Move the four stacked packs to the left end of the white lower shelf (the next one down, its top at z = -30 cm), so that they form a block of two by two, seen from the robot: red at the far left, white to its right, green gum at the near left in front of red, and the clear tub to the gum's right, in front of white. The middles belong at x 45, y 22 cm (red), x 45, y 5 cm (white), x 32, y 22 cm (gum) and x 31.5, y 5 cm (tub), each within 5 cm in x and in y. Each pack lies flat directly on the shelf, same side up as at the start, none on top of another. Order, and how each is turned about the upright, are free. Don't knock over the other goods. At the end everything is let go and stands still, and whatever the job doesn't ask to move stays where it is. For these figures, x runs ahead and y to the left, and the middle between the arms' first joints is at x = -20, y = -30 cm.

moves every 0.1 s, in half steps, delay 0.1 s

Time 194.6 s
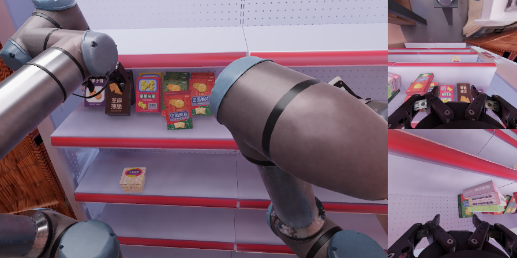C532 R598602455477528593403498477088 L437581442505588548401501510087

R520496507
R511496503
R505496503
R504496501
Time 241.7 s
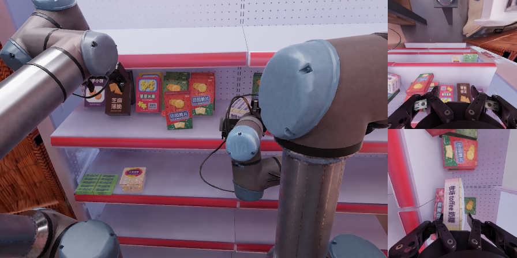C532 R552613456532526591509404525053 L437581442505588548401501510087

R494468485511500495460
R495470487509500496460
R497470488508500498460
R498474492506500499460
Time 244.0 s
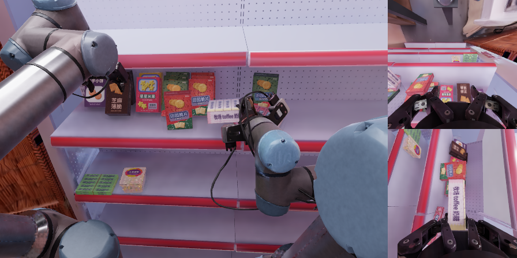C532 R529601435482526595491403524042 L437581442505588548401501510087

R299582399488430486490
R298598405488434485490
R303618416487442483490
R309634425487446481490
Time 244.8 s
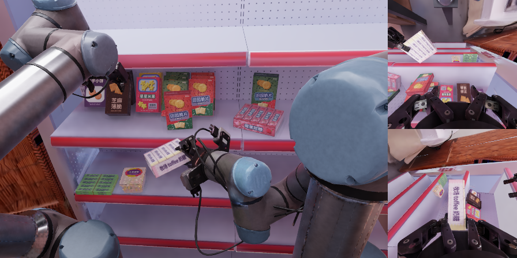C532 R483629417446540574467409524042 L437581442505588548401501510087

R360688525493498489490
R368688550496510493490
R385676589499526504490
R398662619503536512490
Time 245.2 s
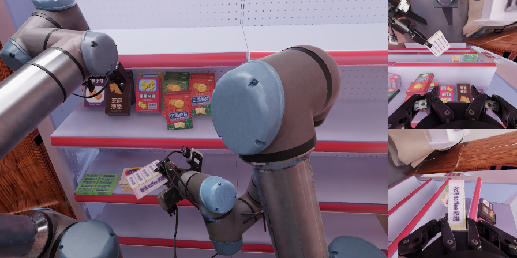C532 R467650421448544573462411527042 L437581442505588548401501510087

R417638653506548523490
R432618678510556532490
R450594701514562538490
R464576714517566541490
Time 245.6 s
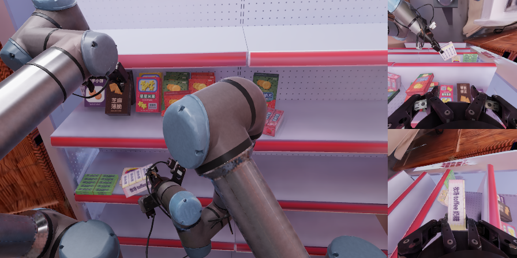C532 R456666441460537584477407530042 L437581442505588548401501510087

R476564723516564539490
R486558727516562537490
R495562722505554528490
R502566716499548521490
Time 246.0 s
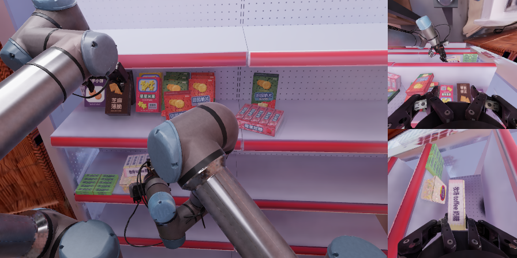C532 R453673468478526594500404527042 L437581442505588548401501510087

R505578691488536509490
R508588667480526503490
R508590630479516497490
R507588601480510495490
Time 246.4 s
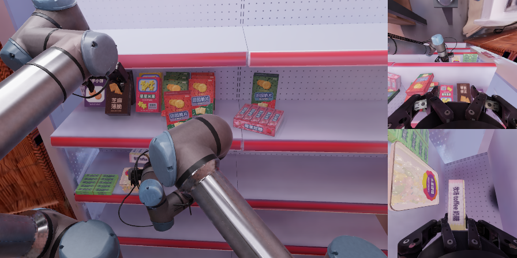C532 R453682490491530595508405531042 L437581442505588548401501510087

R505574569484504494490
R503560545488502495490
R504544524488500495514
R502532510488500493510
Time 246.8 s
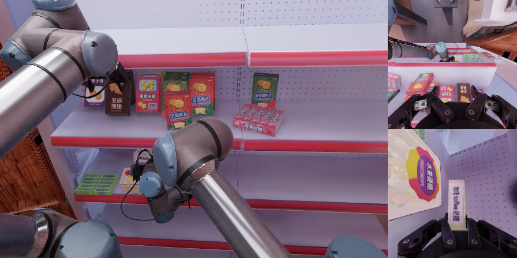C532 R453690498493536593506407537042 L437581442505588548401501510087

R502524500485498491520
R502520491483498490520
R501514487483498490527
R502516483482498488519
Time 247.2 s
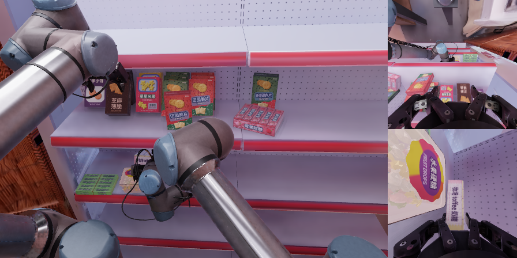C532 R453692498494542591503409542061 L437581442505588548401501510087

R502514477485498489513
R501512473487498491512
R499506465490498494500
R500502459493498496500
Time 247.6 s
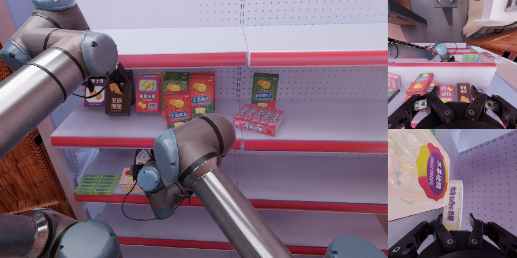C532 R453693496495547588499412547074 L437581442505588548401501510087

R505490445
R510480433500500498500
R519468413
R527456396506500500500
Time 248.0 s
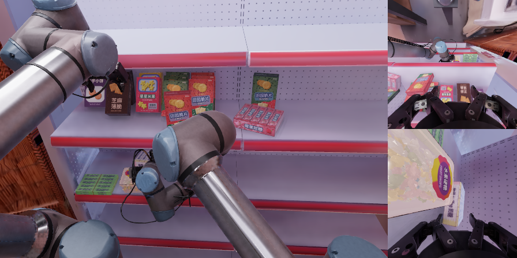C532 R454692490495548588498412548074 L437581442505588548401501510087

R532450384506500500500
R535448380508500500500
R532454393506500500500
R529462410
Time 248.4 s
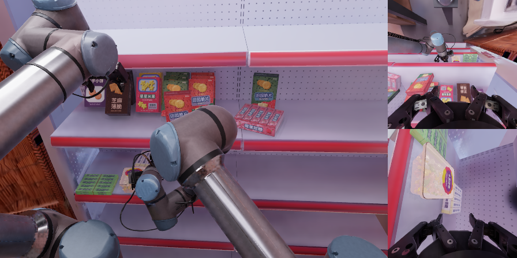C532 R457685477495545589498411545074 L437581442505588548401501510087

R521476437
R514486459
R509494477
R507500486
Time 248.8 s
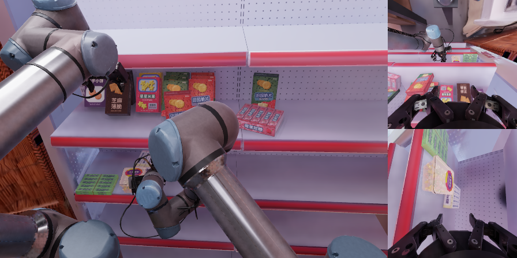C532 R459682470495544590498410544074 L437581442505588548401501510087

R504502493
R501502498
hold
R499502504
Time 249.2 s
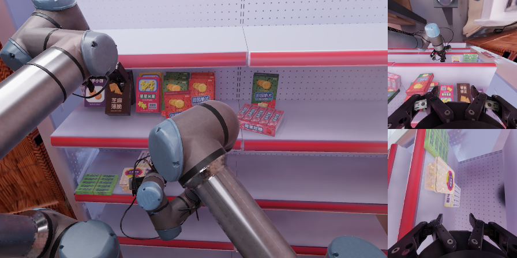C532 R460682468495545589498410544074 L437581442505588548401501510087

R499502504
R499502504
R499502504
R499502504
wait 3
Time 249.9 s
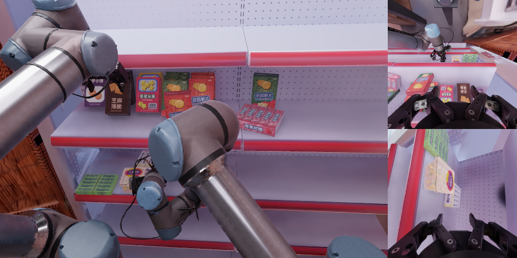C532 R460682469495545589498410545074 L437581442505588548401501510087

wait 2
R508498490501498498500
R513498480501494496500
R536490456499486488493
R555484432497476480493
R581456407494466469486
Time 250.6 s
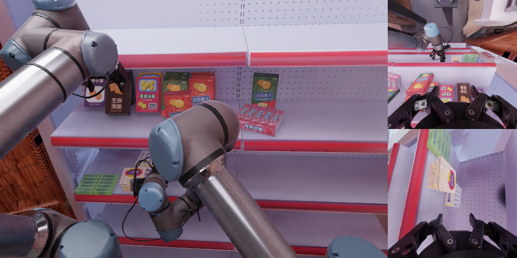C532 R462682466493545589493411544074 L437581442505588548401501510087

R601436385492456459486
R620408372491450449485
R633388365490448443485
R643372366490450438491
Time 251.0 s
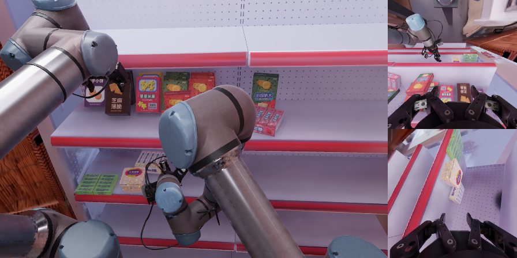C532 R474674453486550586469416544060 L437581442505588548401501510087

R653362370493454434493
R660354385495462433500
R668350399497468431500
R673346427499476432500
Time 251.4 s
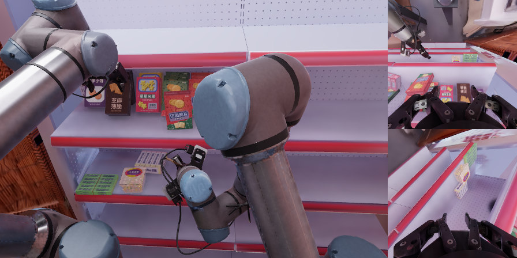C532 R492656439485556582440429538052 L437581442505588548401501510087

R679342448501482432500
R681342481503492431500
R683342507506500428500
R684348533508508426500
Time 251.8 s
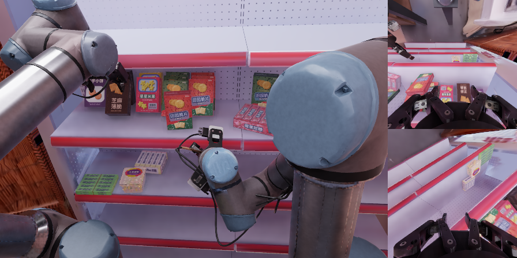C532 R513637435496558582420449533052 L437581442505588548401501510087

R685352554508516426500
R675358571508522426500
R669364581508526428500
R650380577505526433500
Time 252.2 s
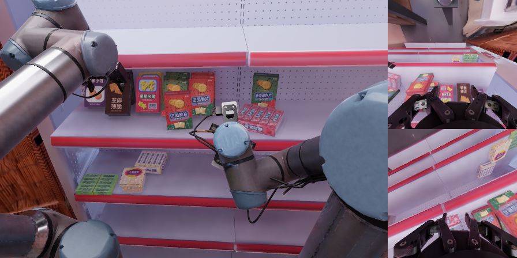C532 R535620442519552583411474537052 L437581442505588548401501510087

R631396570503526439500
R600420553501520454500
R574440541499516465500
R548462525498510478500
